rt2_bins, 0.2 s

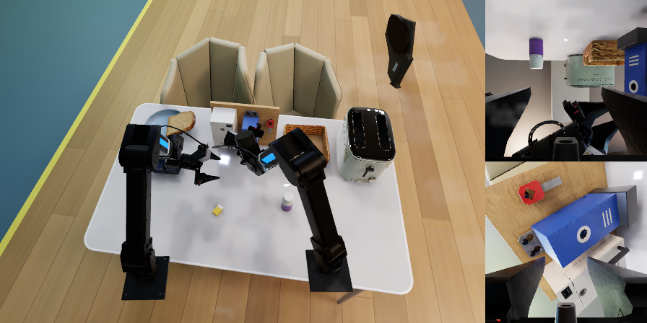R 486 -63 210, 87 1 -49, -45 43 -79, 53. L 386 70 151, -4 -91 -41, 100 -4 1, 83. Camera -191 -28 1101, 54 0 -84, -4 -100 -3

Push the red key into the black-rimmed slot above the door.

0 130 123 129 105 134 145 97 128 128 128 128 128 128 1
